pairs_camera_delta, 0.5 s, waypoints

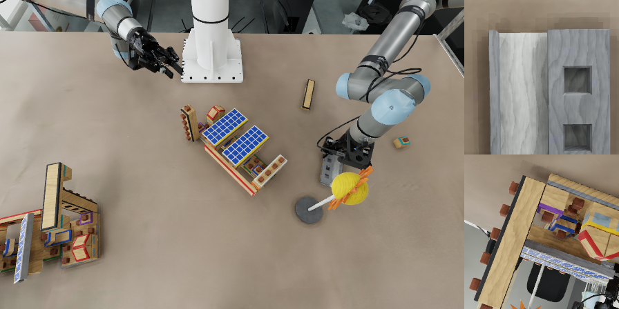R -185 -267 696, 73 68 -4, 54 -54 64, 43. L 369 15 778, -5 43 90, -94 -33 11, 66. Camera 697, 5 -43 -90

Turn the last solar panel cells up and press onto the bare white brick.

R: position x=+25 y=-11 z=-10 rotation rx=-13.2 ry=-7.9 rz=-12.1 grip=+36 | L: position x=-8 y=-24 z=-34 rotation rx=-2.3 ry=-4.1 rz=+0.2 grip=-40
